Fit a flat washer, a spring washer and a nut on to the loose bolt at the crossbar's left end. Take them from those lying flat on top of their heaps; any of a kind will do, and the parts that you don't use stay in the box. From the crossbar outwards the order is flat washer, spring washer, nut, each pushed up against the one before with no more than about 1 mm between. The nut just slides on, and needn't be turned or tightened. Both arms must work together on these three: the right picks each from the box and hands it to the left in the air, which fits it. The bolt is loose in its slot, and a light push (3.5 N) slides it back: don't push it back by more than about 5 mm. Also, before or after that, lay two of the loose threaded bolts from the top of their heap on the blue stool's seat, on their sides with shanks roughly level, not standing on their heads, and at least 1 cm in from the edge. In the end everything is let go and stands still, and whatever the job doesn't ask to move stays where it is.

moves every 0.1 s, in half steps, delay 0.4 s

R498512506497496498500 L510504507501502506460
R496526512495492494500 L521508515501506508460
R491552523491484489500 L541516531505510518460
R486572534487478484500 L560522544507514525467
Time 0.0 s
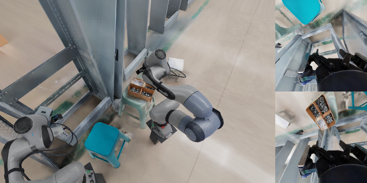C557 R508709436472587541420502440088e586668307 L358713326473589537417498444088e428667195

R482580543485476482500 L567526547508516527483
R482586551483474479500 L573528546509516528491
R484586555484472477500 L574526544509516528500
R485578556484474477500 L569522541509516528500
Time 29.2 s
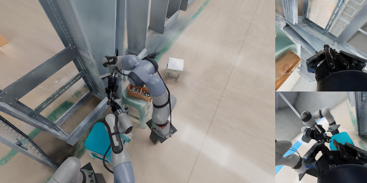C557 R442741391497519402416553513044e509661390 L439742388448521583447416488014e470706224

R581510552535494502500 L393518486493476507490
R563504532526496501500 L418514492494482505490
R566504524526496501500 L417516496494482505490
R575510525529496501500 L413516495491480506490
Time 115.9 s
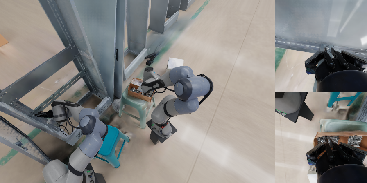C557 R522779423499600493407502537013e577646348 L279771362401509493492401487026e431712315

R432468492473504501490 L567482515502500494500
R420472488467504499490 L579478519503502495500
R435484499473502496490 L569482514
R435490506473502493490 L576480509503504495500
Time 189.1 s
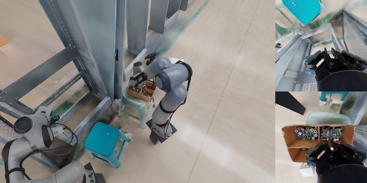C557 R499783442499600500406499533020e549642367 L357713326473589536418498443027e429667195

R498528506
R497526505
R497522505
R495520504
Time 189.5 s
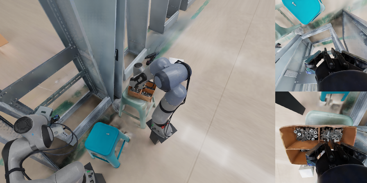C557 R499785441498600500405498533020e548642368 L357713326473589536418498443027e429667195

R495520504
R495520504
R495520504
R495518504
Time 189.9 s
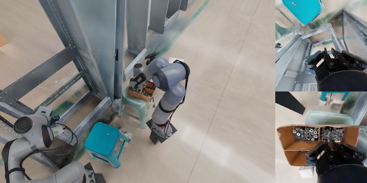C557 R500787442499600500405499533020e546642369 L357713326473589536418498443027e429667195

R495516504
R493514503
R493512503
R493510503
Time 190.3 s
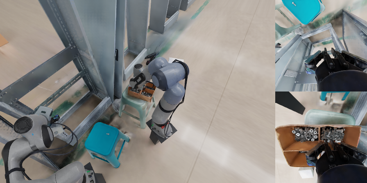C557 R500788442499600500405498533020e545642370 L357713326473589536418498443027e429667195

R495508504
R494508505
R494506505
R494506505
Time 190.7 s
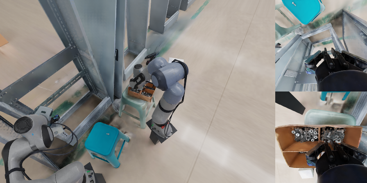C557 R500788441499600500405499532020e545642370 L357713326473589536418498443027e429667196

R494506505
R494506505
R494506505
R495506507
R498506506
R501504508
R503502507
R503502507
R504502505
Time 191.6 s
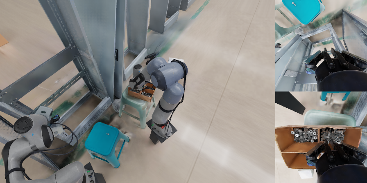C557 R499789441499600500405499532020e544642371 L357713326473589536418498443027e429667196

R504504505
R504502505
R504502505
R504502505
R504502505
R504502505
R504502505
R504502505
R504502505
R503502502
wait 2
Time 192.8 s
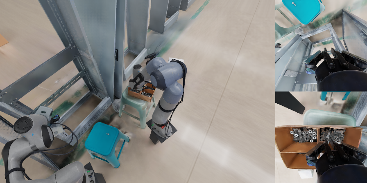C557 R499789442499600500405499532020e543643371 L357713326473589536418498443027e429667196

R503502500
hold
hold
hold
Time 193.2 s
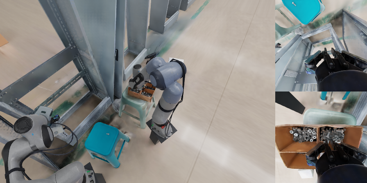C557 R499790442500600500405500532020e542643372 L357713326473589536418498443027e429667196

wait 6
R502502497
R502504497
R502504497
R502504497
R502504497
R502504497
R502504497
R502504497
R502504497
R502504497
R502504497498500499481
R502504497498500499481
R501504498500500500482
R501496496500500500494
R499498494
R499498494
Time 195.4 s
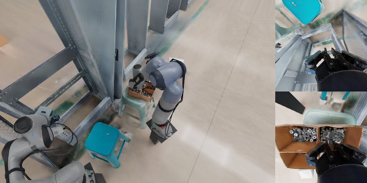C557 R499790442500600500405500532006e542643372 L357713326473589536418498443027e429667196

R499498494
R499498494
R499498494
R499498494
R499498494
R499498494
R499498494
R499498494
R499498494
R499498494
R501498496
R501498496
R501498496
R501482496
R501466496
R501422496
R497376500
R481346492
R469334481505502506496
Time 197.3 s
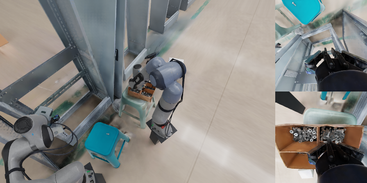C557 R499790442500600499405501532004e544643370 L357713326473589536418498443027e429667196

R459370464507502505496
R454412451508502503496
R451450444509502501496
R464476460507502500496
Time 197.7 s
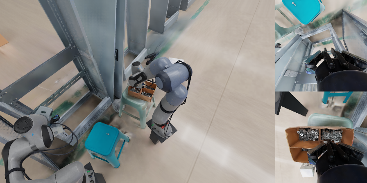C557 R497776438501600496405502531004e553642364 L357713326473589536418498443027e429667196

R462486456506502499496
R458484451
R448478442506502502496
R456476455505502503496
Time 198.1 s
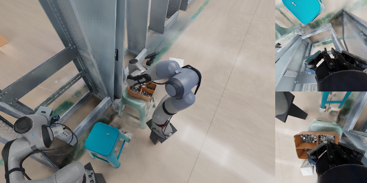C557 R490767429500600498405501532004e561642356 L357713326473589536418498443027e429667196

R454478451504502505496
R451482444503504507496
R444486434503504507496
R452486447501504508496
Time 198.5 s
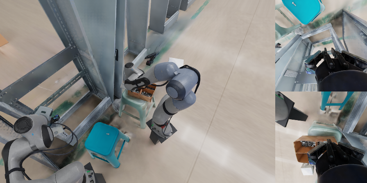C557 R484767420503600499405503531004e561642355 L357713326473589536418498443027e429667196

R447492446501504508496
R443498446500504510496
R434504437500504510496
R446502452500504507496
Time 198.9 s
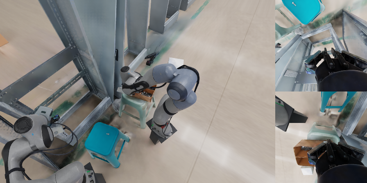C557 R478768412504600500405504531004e560642355 L357713326473589536418498443027e429667196

R442510450500504507496
R436516448500506507496
R428524440500506507496
R439520455499504504496
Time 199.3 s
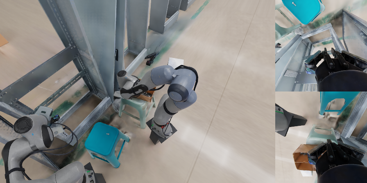C557 R472769402503600500405503530004e559641354 L357713326473589536418498443026e429667196

R436522453
R432522450498504503496
R421522442499506504496
R429516455499506504496
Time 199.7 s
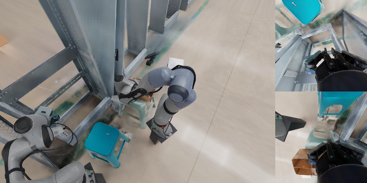C557 R466772393502600501405501530004e557641354 L357713326473589536418498443026e429667196

R424516452498504503496
R421518449497504505496
R412522441497504505496
R424518455497504505496
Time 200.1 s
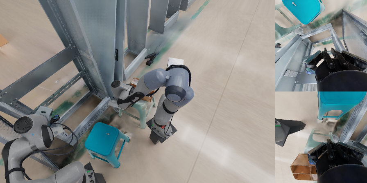C557 R461776385502600501405501531004e551641355 L357713326473589536418498443026e429667196

R422520448496504502496
R420522444496506502496
R412524434497506505496
R422518448497504505496
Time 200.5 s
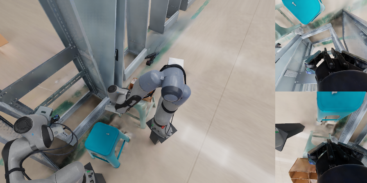C557 R455779377501600502405501530004e545641356 L357713326473589536418498443026e429667196

R421522445497504505496
R418522443496504502496
R412526434498504503496
R425520447498504503496
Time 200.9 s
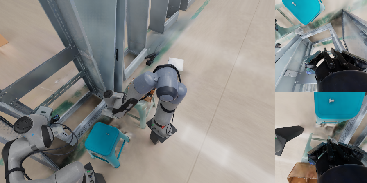C557 R448782368501600502405501531004e537642356 L357713326473589536418498443026e429667196

R421524445
R420526444
R411528438
R424522452
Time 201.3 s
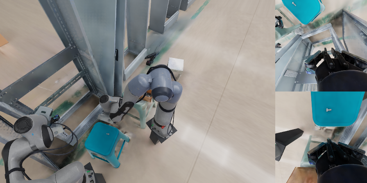C557 R442786359502600501405501531004e530643356 L357713326473589536418498443026e429667196

R424526452
R426528456
R426526456
R431524462
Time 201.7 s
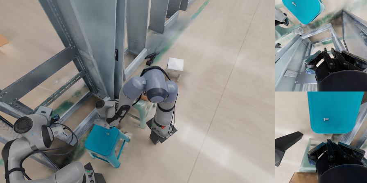C557 R435789350502600500405502532004e522646356 L357713326473589536418498443026e429667196

R437524468
R443524477
R448522481
R450520484
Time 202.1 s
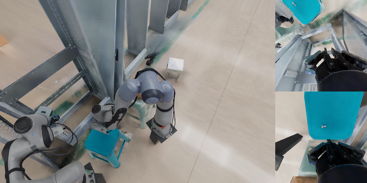C557 R430793344502600500405502532004e515649356 L357713326473589536418498443026e429667196

R453516487
R455514488
R456512489
R456514489e469520510
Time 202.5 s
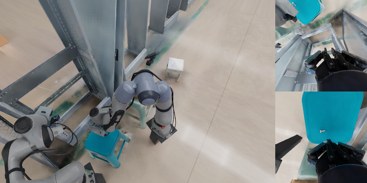C557 R427796341502600500405502532004e511651355 L357713326473589536418498443026e429667196

R458514490e470518511
R460510494
R462506498
R463502504498502506497
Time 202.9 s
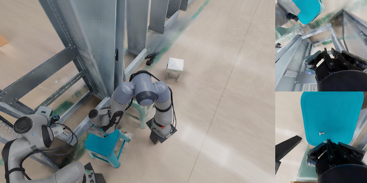C557 R426798339502600500405502532004e508652355 L357713326473589536418498443026e429667196

R463500504498502506497
R465500505
R466500503
R466502503
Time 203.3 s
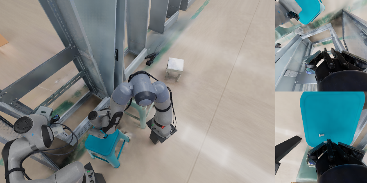C557 R425799338502600500405502532004e507653355 L357713326473589536418498443026e429667196

R466502503
R466502503
R466502503
R467502502
R472502502
R480502501
R486502500
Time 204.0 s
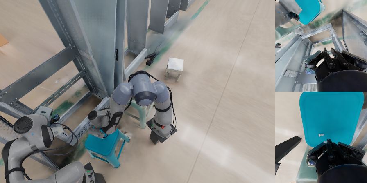C557 R424799338502600500405501532004e506653355 L357713326473589536418498443026e429667196

R488500499
R493500500
R494500501
R494500501
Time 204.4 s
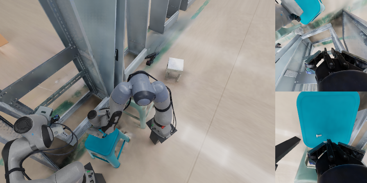C557 R422799338500600500405501532004e505654356 L357713326473589536418498443026e429667196

R494500501
R494500501
R494500501
R494500501
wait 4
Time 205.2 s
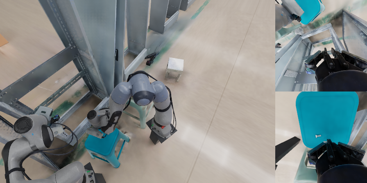C557 R421799338500600500405500532004e505654356 L357713326473589536418498443026e429667196

hold
R501502498
R501506498
R503508500
R502510501
R502510501
R502510501
R500508503
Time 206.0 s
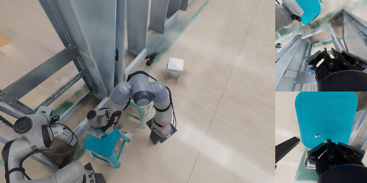C557 R421799338500600500405500532004e504655356 L357713326473589536418498443026e429667196

R500506503
R500506503
R500506503
R499504504
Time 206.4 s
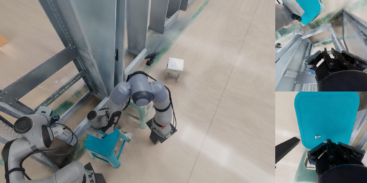C557 R421801338500600499405500532004e503655357 L357713326473589536418498443026e429667196

R499502504
R499500504
R499500504
R499500504
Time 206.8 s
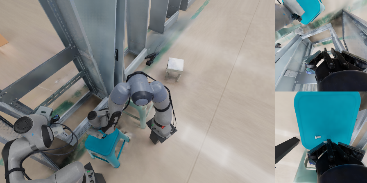C557 R421802338500600499405500532004e503656357 L357713326473589536418498443026e429667196

R499500504
hold
R500500503500500500516
R500500500500500500516
R501500498500500500516
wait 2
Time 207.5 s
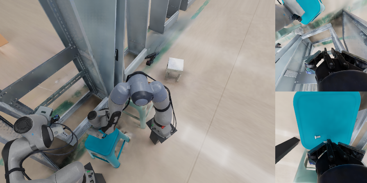C557 R421802338500600499405500533004e503656357 L357713326473589536418498443026e429667196

hold
hold
hold
hold
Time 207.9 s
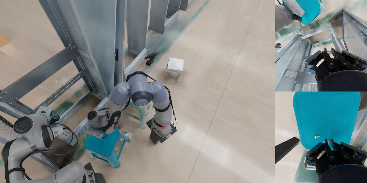C557 R421802338500600500406500533020e503656357 L357713326473589536418498443026e429667196

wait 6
R502468501
R503436502
R514410515
R529390525
R545380536
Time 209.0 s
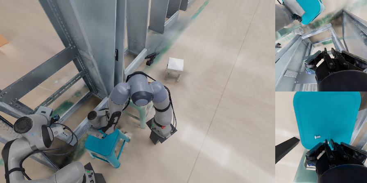C557 R421802338500600500405500532020e504655356 L357713326473589536418498443026e429667196

R560382544
R559414534
R553446522
R544474506
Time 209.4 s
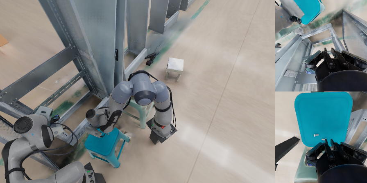C557 R419791340499600501406499534020e509652356 L357713326473589536418498443026e429667196

R536490498496496495500
R528492498496496495500
R526490498495498497500
R523490499
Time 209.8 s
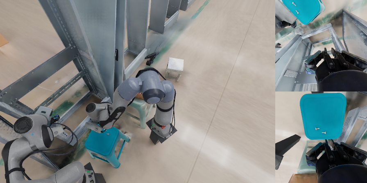C557 R423782345498600502406498534020e518647356 L357713326473589536418498443026e429667196

R522490500
R522490500
R522490500
R522490500
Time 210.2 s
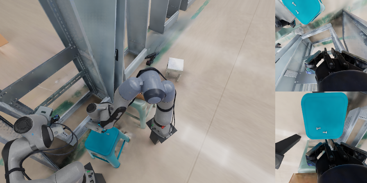C557 R424782345499600502406498533020e519647356 L357713326473589536418498443026e429667196

R522490500
R520488502
R518488503
R512488501
R508492499
R507494497
R506494499
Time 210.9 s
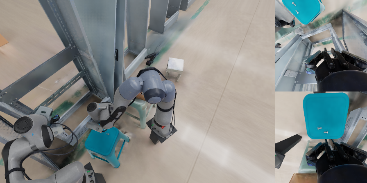C557 R425782345500600500406500533020e520646356 L357713326473589536418498443026e429667196

R506494499
R504494501
R504494501
R504494501
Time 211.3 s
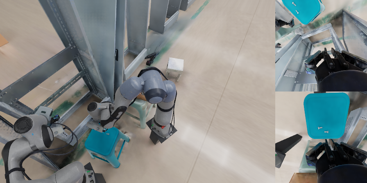C557 R426781345500600500406500533020e521646356 L357713326473589536418498443026e429667196

R506494499
R506494499
R503494500
R503496500
R503496500
R503496500
R503496500
R503496500
R503496500
R503496500
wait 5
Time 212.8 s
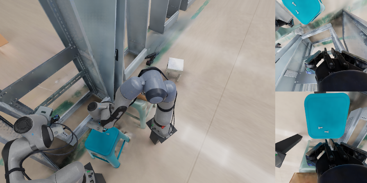C557 R427781345500600500406500533020e522646355 L357713326473589536418498443026e429667196

hold
hold
hold
hold
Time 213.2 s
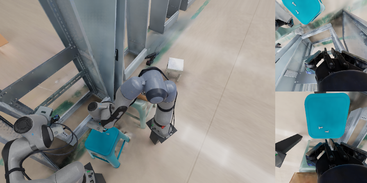C557 R427780345500600500406500533020e522646355 L357713326473589536418498443026e429667196

done
